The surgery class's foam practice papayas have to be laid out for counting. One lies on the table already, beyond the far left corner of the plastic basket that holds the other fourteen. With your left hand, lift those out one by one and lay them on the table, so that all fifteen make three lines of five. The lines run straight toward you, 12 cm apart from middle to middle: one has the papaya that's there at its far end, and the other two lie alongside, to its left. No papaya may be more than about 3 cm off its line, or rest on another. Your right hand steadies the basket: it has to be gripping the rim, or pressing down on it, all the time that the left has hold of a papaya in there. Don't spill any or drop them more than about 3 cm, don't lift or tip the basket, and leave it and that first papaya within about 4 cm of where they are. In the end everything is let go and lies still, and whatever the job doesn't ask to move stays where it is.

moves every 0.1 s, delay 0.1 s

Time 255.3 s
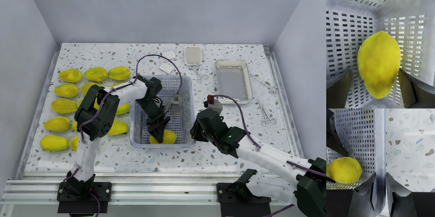C561 R528719347474571566594533501014 L497731343559563449503435424073

L504499498505499499500
L503499499505500499500
L502499500504500499500
L501499500504500499500
L501499500504500499500
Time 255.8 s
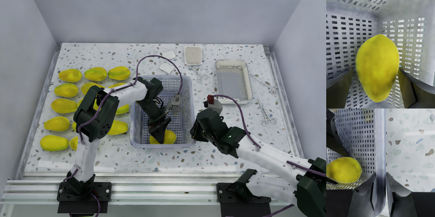C561 R528719347474571566594533501014 L498731343559563449503436424073

L501499500504500499500
L501499501504500499500
L500499501503500500500
L500499502
L499499502
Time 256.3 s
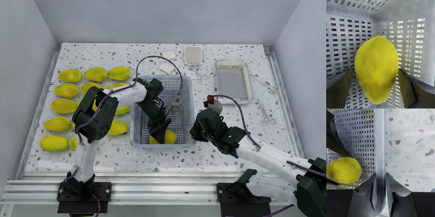C561 R528719347474571566594533501014 L498732342560563451502437422073

L498499502
L498499502
L498499502
L498498501
L499498500
